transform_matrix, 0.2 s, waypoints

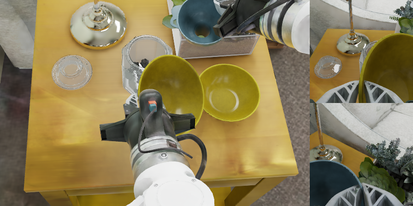R 635 -1 262, 70 41 -58, 57 -82 11, 5. L 451 158 228, 84 12 -53, 13 -99 -2, 5. Camera 144 178 835, 44 -7 -89, -4 -100 6
right matrix: 0.427 0.567 0.704 0.635 0.405 -0.816 0.412 -0.001 0.808 0.109 -0.579 0.262; gripper: 0.005
left matrix: 0.525 0.133 0.841 0.451 0.053 -0.991 0.123 0.158 0.849 -0.020 -0.527 0.228; gripper: 0.005

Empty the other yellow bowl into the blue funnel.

right matrix: 0.373 0.559 0.740 0.624 0.442 -0.809 0.388 -0.028 0.816 0.182 -0.549 0.260; gripper: 0.000
left matrix: 0.561 0.151 0.814 0.458 0.127 -0.987 0.095 0.138 0.818 0.050 -0.573 0.210; gripper: 0.000
